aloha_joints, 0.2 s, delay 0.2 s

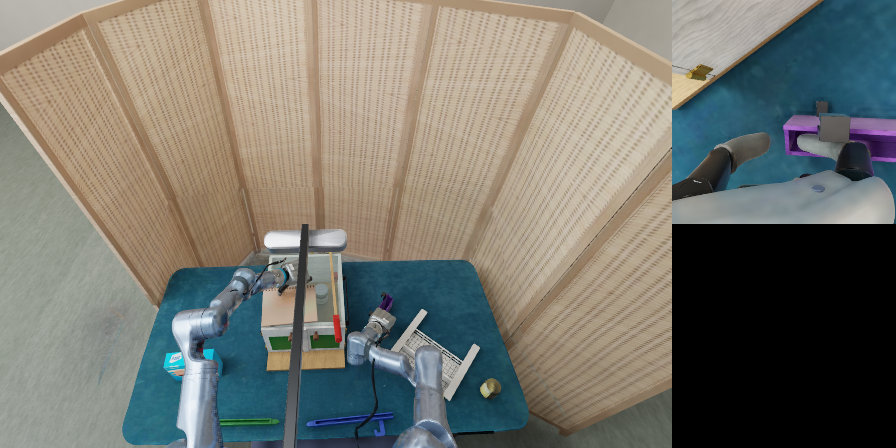R joints 62 -107 49 -72 9 83 -68, 485 -181 79, 3 29 -96, 84 -52 -13, 22, tips 8 103 112, -1 122 141, -13 85 74, -31 81 76, -47 82 64. L joints -97 -72 18 -53 119 25 -51, 573 109 229, 8 26 -96, 58 -80 -16, 100, tips -14 65 138, -4 154 148, 13 71 73, 29 75 69, 47 77 66. Camera -111 -37 1283, 69 -1 -73, 0 -100 1
[-1.689, -1.254, 0.322, -0.918, 2.081, 0.434, -0.882, 1.00, -0.014, 0.065, 0.138, -0.004, 0.154, 0.148, 0.013, 0.071, 0.073, 0.029, 0.075, 0.069, 0.047, 0.077, 0.066, 1.074, -1.866, 0.851, -1.254, 0.151, 1.442, -1.184, 0.22, 0.008, 0.103, 0.112, -0.001, 0.122, 0.141, -0.013, 0.085, 0.074, -0.031, 0.081, 0.076, -0.047, 0.082, 0.064]

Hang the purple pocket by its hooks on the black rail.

[-1.651, -1.218, 0.238, -1.019, 2.043, 0.394, -0.734, 1.00, -0.014, 0.065, 0.138, -0.004, 0.154, 0.148, 0.013, 0.071, 0.073, 0.029, 0.075, 0.069, 0.047, 0.077, 0.066, 1.069, -1.896, 0.834, -1.204, 0.131, 1.400, -1.169, 0.00, 0.008, 0.107, 0.102, -0.001, 0.112, 0.137, -0.013, 0.085, 0.074, -0.031, 0.081, 0.076, -0.047, 0.082, 0.064]
